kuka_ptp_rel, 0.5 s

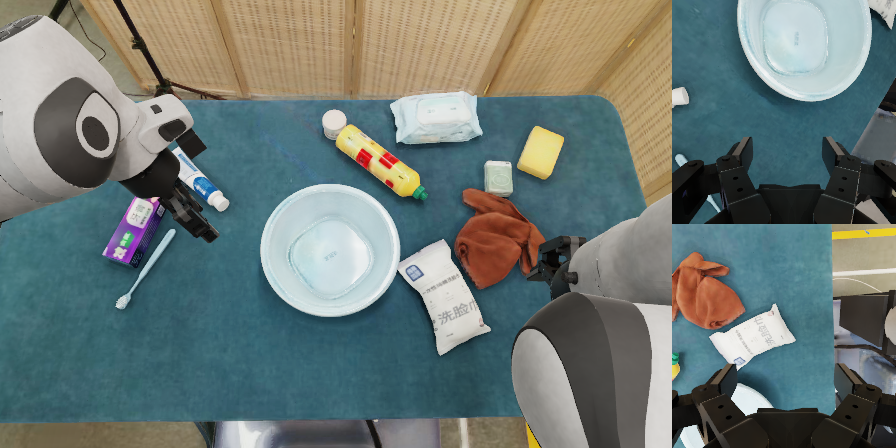R joints -1 -40 -1 -153 -1 113 45, 333 -260 317, 0 0 -100, -100 2 0, 85. L joints 3 -1 0 -129 -19 115 17, 465 208 232, -19 -30 -93, -73 -60 34, 62. Camera 233 -19 837, 37 3 -93, 6 -100 -1

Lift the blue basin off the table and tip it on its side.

L: PTP_REL {A1 0.28, A2 16.04, A3 -0.97, A4 10.54, A5 -10.73, A6 1.67, A7 -11.14}
L: GRIP(62.0)
